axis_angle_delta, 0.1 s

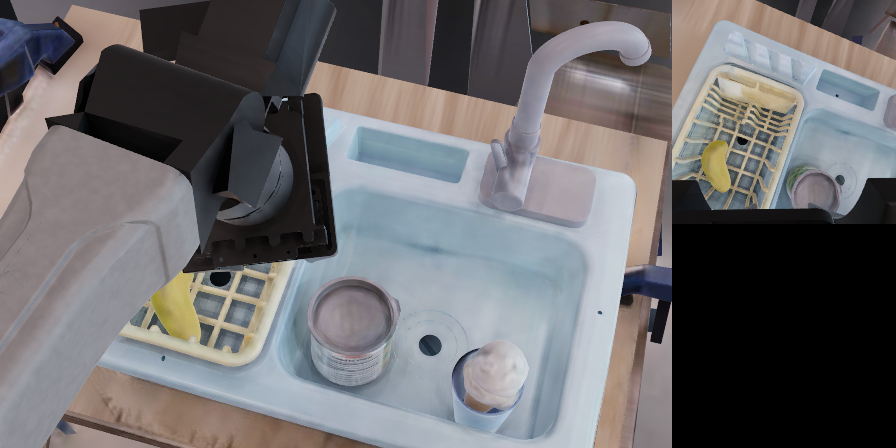R 345 -42 160, 47 6 -88, 35 -93 12, 45. Camera 35 -179 748, 50 15 -85, 29 -96 0

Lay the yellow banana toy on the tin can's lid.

position: -1.3 3.5 -2.0; rotation: 0.21 0.90 0.38 15.9; gripper: 4.3
